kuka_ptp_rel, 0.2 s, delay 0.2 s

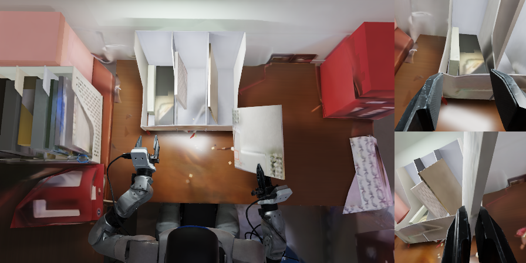R joints 28 -14 -28 -56 60 29 8, 236 -195 213, 98 19 3, 18 -90 -40, 5. L joints -8 52 -14 -41 -65 22 47, 327 161 153, 97 -2 -25, 0 -99 11, 45. Camera 159 -3 1176, 19 0 -98, 1 -100 0

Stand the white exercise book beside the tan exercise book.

R: PTP_REL {A1 -2.40, A2 -2.35, A3 1.54, A4 -0.35, A5 0.01, A6 0.40, A7 -3.75}
R: GRIP(0.0)
L: GRIP(45.6)
